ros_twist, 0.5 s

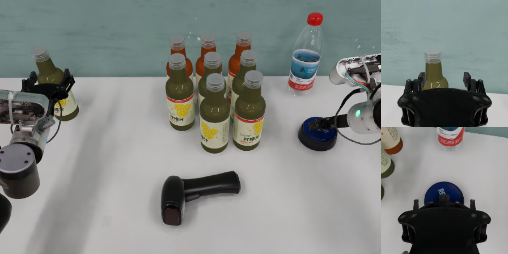R 586 -275 59, 64 7 -77, 11 -99 0, 0. L 681 329 163, 100 5 1, 5 -100 -1, 66. Camera 110 25 588, 68 0 -73, -4 -100 -4

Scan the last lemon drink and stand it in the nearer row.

right_twist: {linear: {x: 0.000, y: 0.000, z: 0.000}, angular: {x: 0.00, y: 0.00, z: 0.00}}
right_gripper: {position: 0.000}
left_twist: {linear: {x: 0.044, y: 0.032, z: 0.001}, angular: {x: 0.00, y: 0.00, z: 0.00}}
left_gripper: {position: 0.067}
